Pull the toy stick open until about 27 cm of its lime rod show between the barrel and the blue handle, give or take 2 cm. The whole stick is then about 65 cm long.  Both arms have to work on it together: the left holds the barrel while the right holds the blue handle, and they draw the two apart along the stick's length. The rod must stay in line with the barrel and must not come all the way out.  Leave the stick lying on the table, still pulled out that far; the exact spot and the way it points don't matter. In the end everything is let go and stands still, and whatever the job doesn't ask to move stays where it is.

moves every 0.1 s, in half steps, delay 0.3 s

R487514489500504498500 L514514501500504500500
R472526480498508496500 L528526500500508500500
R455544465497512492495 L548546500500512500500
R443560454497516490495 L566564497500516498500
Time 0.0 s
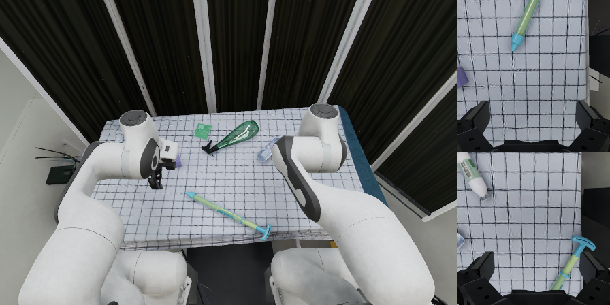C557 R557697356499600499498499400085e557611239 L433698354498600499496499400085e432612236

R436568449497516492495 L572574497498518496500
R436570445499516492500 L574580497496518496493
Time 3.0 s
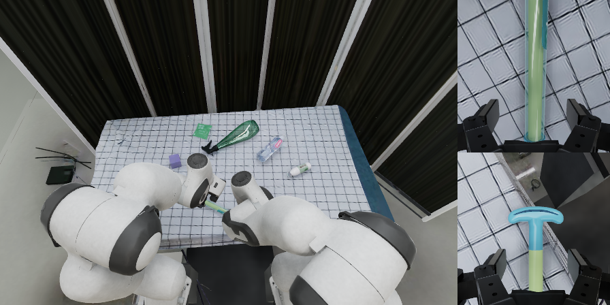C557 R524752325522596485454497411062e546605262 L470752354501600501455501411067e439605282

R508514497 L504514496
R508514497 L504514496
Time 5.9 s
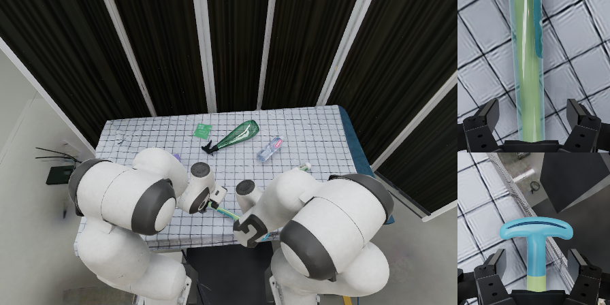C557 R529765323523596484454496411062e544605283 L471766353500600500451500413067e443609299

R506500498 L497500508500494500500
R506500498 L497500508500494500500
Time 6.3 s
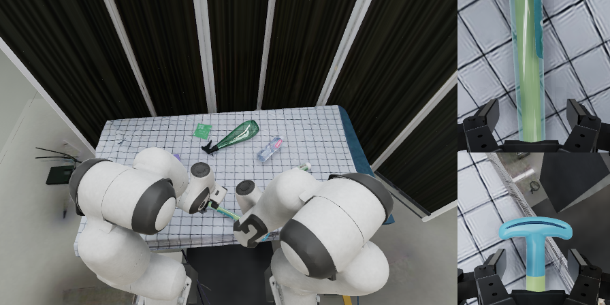C557 R529765323523596484454496411062e545605283 L471766353500600500451500413067e443609299

R506500498 L496500504
R506500498
R504500500
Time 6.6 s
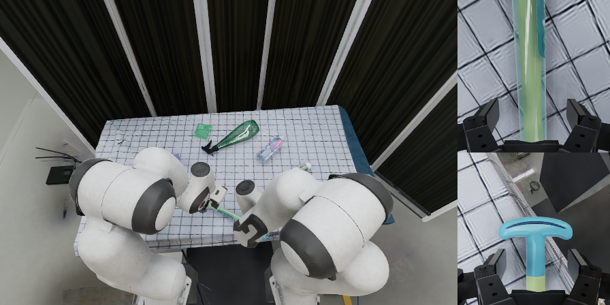C557 R529765323523596484454496411062e545605283 L471766353501600500452500412067e443609299

hold
hold
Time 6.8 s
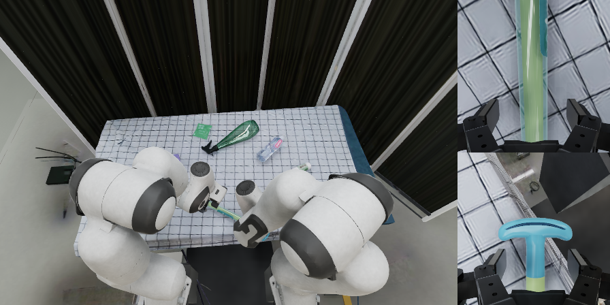C557 R529765322523596484454496411062e545605283 L470766354501600500452500412067e443609299

hold
hold
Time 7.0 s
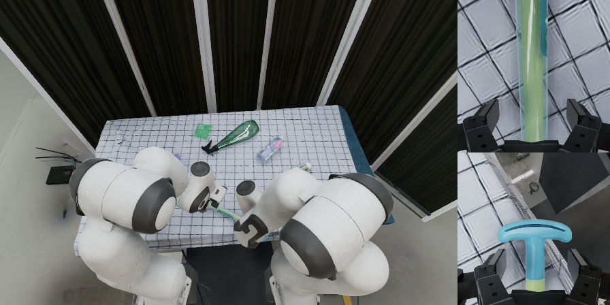C557 R529765322523596484454496412062e545605283 L470766354501600500453500412067e443609299

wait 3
R500500502500500500460 L500500500500500500460
R500500502500500500460 L500500500500500500460
R500500502500500500460 L500500500500500500460
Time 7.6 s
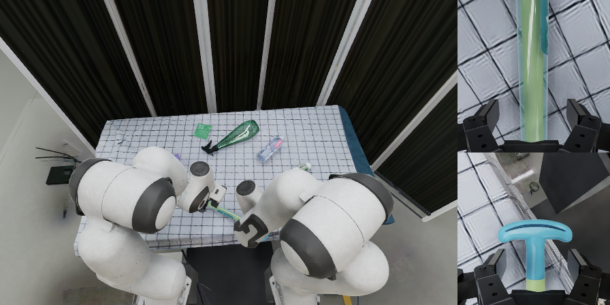C557 R529765322523596484453496412062e545605283 L470766354501600500453500412067e442609299

R500500500500500500460 L500500500500500500460
R500500500500500500468 L500500500500500500463
